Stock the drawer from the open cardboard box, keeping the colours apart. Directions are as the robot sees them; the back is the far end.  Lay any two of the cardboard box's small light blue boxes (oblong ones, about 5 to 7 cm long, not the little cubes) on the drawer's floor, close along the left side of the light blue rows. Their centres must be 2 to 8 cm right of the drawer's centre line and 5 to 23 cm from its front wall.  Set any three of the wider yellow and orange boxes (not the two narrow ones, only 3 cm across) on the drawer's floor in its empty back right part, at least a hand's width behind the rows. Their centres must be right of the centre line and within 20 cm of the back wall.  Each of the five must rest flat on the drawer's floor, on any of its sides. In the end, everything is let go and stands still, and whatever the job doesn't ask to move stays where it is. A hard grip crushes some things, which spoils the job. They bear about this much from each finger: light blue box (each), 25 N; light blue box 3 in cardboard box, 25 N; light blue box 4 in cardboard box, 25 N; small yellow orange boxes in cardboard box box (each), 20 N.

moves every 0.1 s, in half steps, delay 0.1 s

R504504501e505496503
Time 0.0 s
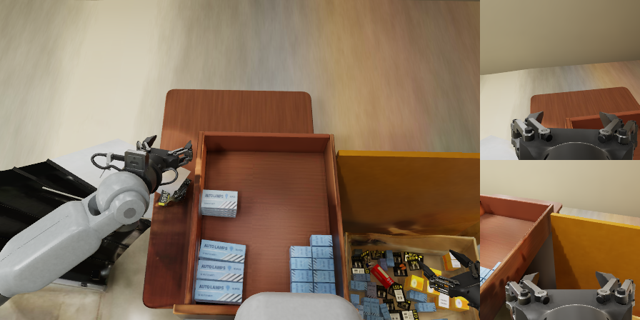C563 R624756315474558577595501532090e611721173 L459715380517558580598498482089e373679269

R515520508496498499500e520488511
R531542515489496496500e541474526
R544566525485494494500e561462543
R553590530481492493500e576452561
R560618531474490490500e585446580
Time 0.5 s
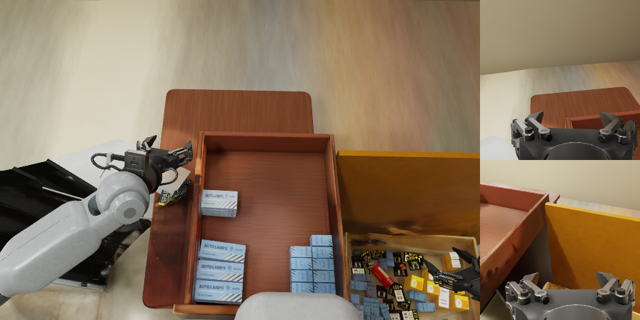C563 R631764319474564572594500534090e619716179 L459715380517558580598498482089e373679269

R564640532470488487500e591444601
R565662528467484483500e592446623
R564680518462480480500e585454643
R562694506460476478500e576466660
R559698499459472474500e562480673
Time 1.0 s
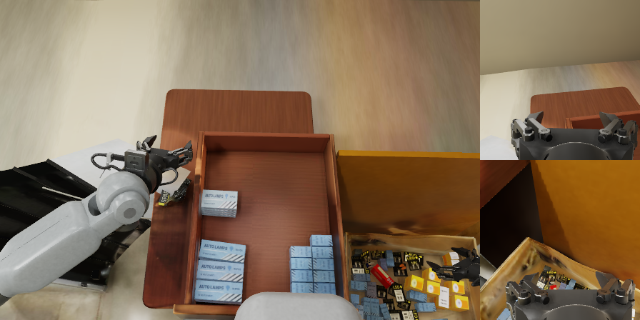C563 R647796325477581553590497543090e637705201 L459715380517558580598498482089e373679269

R557700487459468472500e545498681
R548692480461464472500e527516682
R543680475463462471500e508532677
R532668475465458473500e492548667
R527650480470456476500e476558654
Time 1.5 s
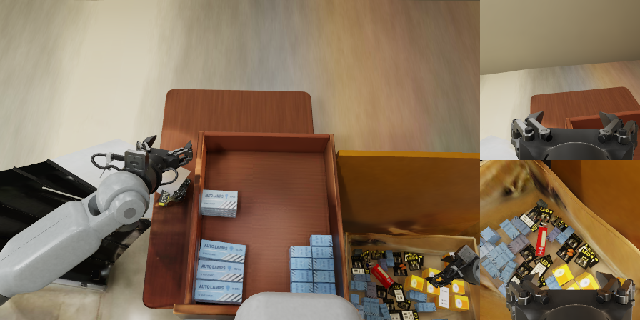C563 R663845322491598518571494570090e646706246 L459715380517558580598498482089e373679269

R519630489474456478500e465564637
R509612494479460481500e459566614
R498596500483464484500e458562592
R494576503488468488500e461554571
R490556502491476491500e468542552
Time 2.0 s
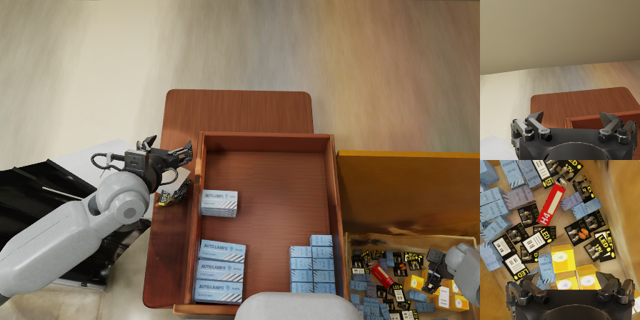C563 R668871321504600501546497589090e639719273 L459715380517558580598498482089e373679269

R494534499493486495500e478526530
R498514498496494499500e490512514
R502504498
hold
hold
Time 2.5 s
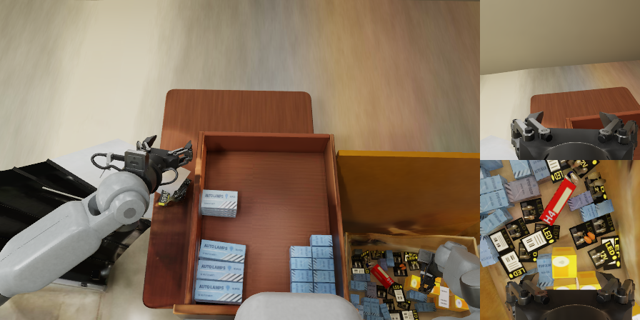C563 R666878322508600497535500594090e635725280 L459715380517558580598498482089e373679269

R499502496
R499502496
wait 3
R500506498500500500495
R502514498500500500495
R502518498500500500490
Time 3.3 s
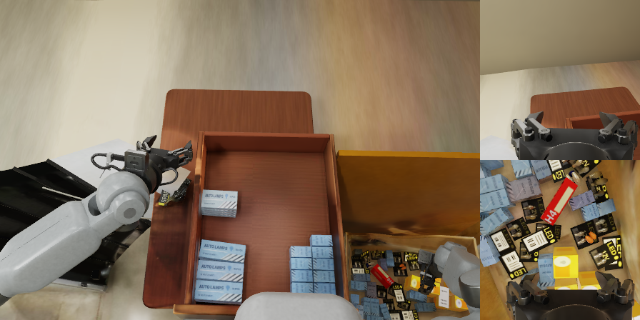C563 R666879321508600496535501594089e635725280 L459715380517558580598498482089e373679269

R502518500502500500490
R500516502502500500490
R502516502500500500490
R501522504500500500490
R500528502500500500490
